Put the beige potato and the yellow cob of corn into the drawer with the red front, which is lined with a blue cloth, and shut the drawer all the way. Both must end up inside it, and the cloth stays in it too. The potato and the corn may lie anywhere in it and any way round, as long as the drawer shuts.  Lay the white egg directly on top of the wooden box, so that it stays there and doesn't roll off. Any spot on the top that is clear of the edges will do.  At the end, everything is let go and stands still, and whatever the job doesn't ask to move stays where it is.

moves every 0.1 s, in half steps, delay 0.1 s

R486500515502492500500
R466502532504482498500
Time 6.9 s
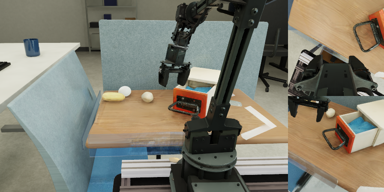C522 R519553397482598497416483449056

R452506545506476497500
R441512554506470497500
R447514544504472498500
R447518544504472498500
R442518550506468497500
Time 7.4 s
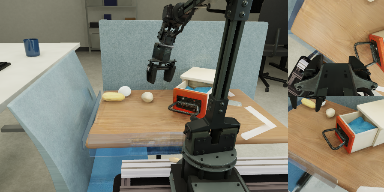C522 R510554407482598499423486438056

R437520553507466495500
R458518531502476496500
R458520533504476496500
R450520547507472495500
R439524553507468495500
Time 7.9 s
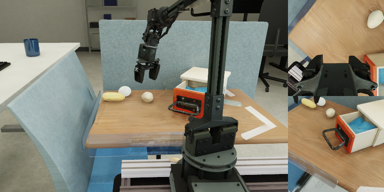C522 R501556418484599502435491424056

R456522529502476496500
R458524529503478494500
R449522544507472495500
R438528549507468495500
R457526527501476494500
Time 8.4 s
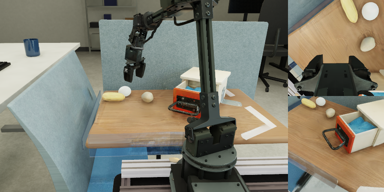C522 R491559430486599506449498414056

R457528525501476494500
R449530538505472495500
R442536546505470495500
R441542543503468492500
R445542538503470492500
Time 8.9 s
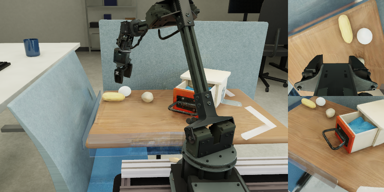C522 R481564440488599508466504406056

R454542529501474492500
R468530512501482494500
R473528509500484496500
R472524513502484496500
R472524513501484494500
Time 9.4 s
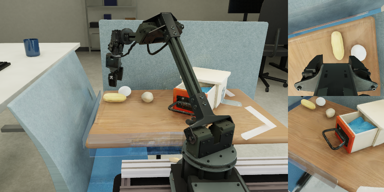C522 R474569448490599510480507402056

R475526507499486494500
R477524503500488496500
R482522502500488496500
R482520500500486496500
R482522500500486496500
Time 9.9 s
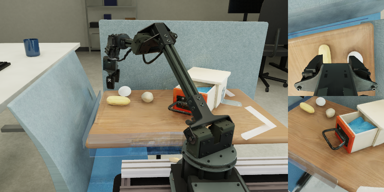C522 R472572450491599509485508401056

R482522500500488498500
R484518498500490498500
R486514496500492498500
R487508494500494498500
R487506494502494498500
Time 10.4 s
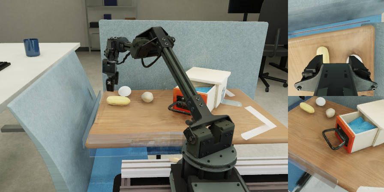C522 R471575451492599509488508401056

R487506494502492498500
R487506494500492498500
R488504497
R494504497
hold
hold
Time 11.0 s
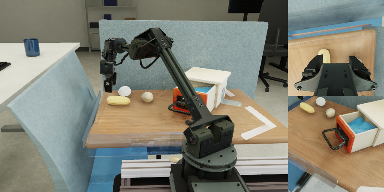C522 R470575451492599509491508401056

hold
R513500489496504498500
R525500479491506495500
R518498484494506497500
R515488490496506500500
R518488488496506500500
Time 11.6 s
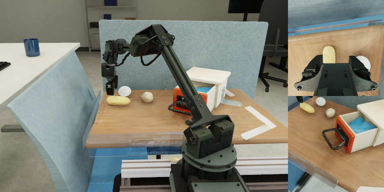C522 R472577447495600505491504400056

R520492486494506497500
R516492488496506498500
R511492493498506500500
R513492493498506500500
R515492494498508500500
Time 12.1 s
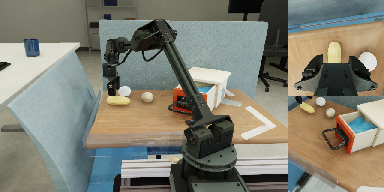C522 R474577444497600501491501400056

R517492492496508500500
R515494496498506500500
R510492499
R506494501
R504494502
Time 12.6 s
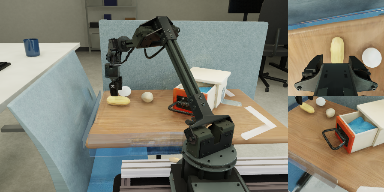C522 R476576442498600499489498401056

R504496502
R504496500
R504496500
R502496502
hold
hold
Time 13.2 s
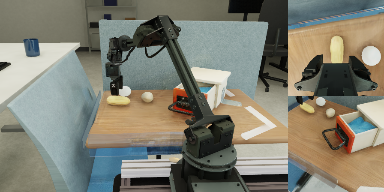C522 R477576442498600499487499401056

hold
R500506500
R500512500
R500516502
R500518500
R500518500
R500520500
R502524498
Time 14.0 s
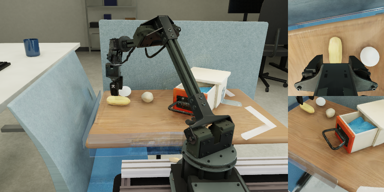C522 R476577443497600501487501401056

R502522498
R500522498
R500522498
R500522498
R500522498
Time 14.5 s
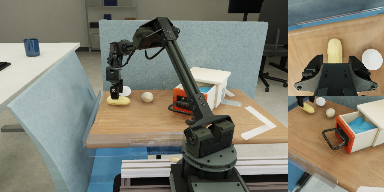C522 R476581443497600501487501401056

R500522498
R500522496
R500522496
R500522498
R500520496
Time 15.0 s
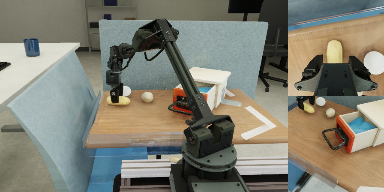C522 R476583443497600501487501401056

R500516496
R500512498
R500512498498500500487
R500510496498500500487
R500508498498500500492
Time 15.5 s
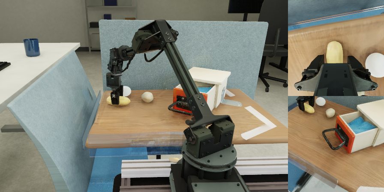C522 R477585443498600501487500401047

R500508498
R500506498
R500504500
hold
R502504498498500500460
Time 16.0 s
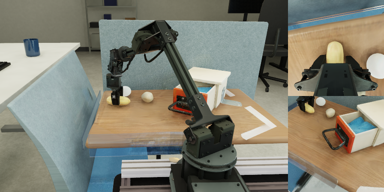C522 R477586443498600500487500401043

R500500500500500500460
R500498500500500500471
R500500500500500500472
R500500500500500500473
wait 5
R500482500
R502464498
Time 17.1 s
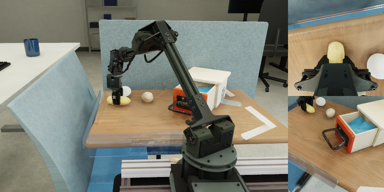C522 R477586443498600500487499401028

R527448495502506500490
R549438494502512500490
R571428492504516500490
R590430490506518501490
R586440490506516501490
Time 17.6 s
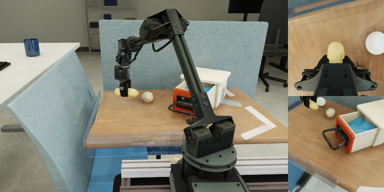C522 R487577440499600498480498402028

R577448495506514501490
R571456494506512499490
R571462492504512498490
R573464492504510498490
R574466490504510498490
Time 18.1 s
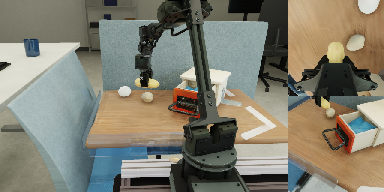C522 R504567437499600499467499406028

R576468491506510499490
R576468489506510499490
R576470489504512498490
R578474491504512498490
R580480489504510498490
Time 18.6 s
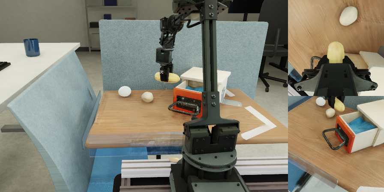C522 R521561435499600502458501409028

R572484488502510498490
R572492486502512498490
R574498487504510498490
R554498490502506498490
R537514492502506498490
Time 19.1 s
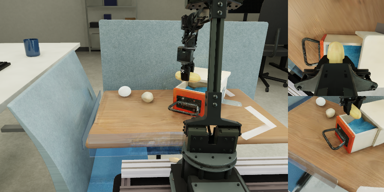C522 R538560432499600503450502413028

R527530495502506498490
R519526494
R510524497
R504526498
R502526498
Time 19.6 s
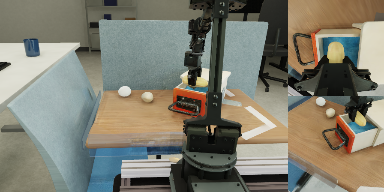C522 R542565432500600506447505416028

R502522498
R500516498
R500516498
R502516498
R502516498
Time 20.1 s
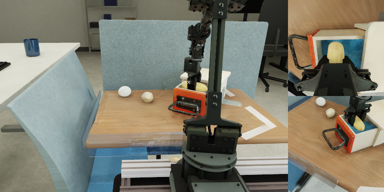C522 R542569432500600505446505416028

R500516498
R500510498
R500504498
hold
hold
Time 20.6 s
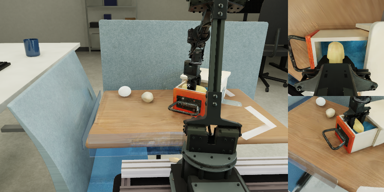C522 R542571431500600505446504416028

hold
R500502500502498498514
R502502500502498498511
R500500498500498500508
hold
hold
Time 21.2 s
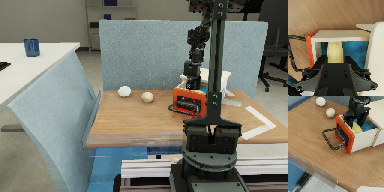C522 R542572431500600505447505415038

hold
R502480500
R500462502
R493454505500506500500
R487448509500512500500
R465462522502522500518
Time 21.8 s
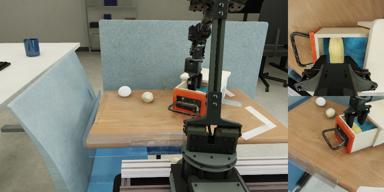C522 R543568430500600502446501416038

R446476530504532502518
R432490532500532502510
R428498534498530502500
R430508532498530502500
R430510532498532502500
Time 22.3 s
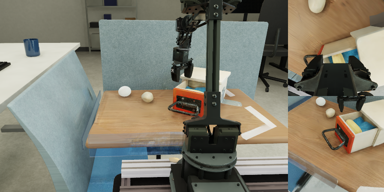C522 R531562438499600504423502437055

R430512530498532502500
R430516530498532502500
R432522528496532502500
R434524529496532502500
R438530527498530502500
